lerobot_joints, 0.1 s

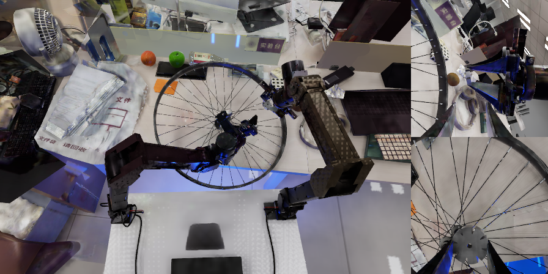R joints 5 82 80 -61 -8 50, 335 -243 206, 41 20 -89, -58 -69 -42, 37. L joints -71 108 65 41 -33 -62, 267 -174 219, 79 -60 -8, -24 -42 87, 32. Camera -162 -8 896, 47 0 -88, -3 -100 -1
{"right_j1.pos": 5.2, "right_j2.pos": 81.6, "right_j3.pos": 80.0, "right_j4.pos": -61.1, "right_j5.pos": -8.4, "right_j6.pos": 50.3, "right_grip.pos": 42, "left_j1.pos": -70.6, "left_j2.pos": 108.5, "left_j3.pos": 64.5, "left_j4.pos": 41.1, "left_j5.pos": -33.4, "left_j6.pos": -61.8, "left_grip.pos": 36}

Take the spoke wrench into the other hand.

{"right_j1.pos": 7.9, "right_j2.pos": 78.7, "right_j3.pos": 80.1, "right_j4.pos": -61.2, "right_j5.pos": -7.1, "right_j6.pos": 53.1, "right_grip.pos": 0, "left_j1.pos": -70.6, "left_j2.pos": 108.5, "left_j3.pos": 64.5, "left_j4.pos": 41.1, "left_j5.pos": -33.4, "left_j6.pos": -61.8, "left_grip.pos": 37}
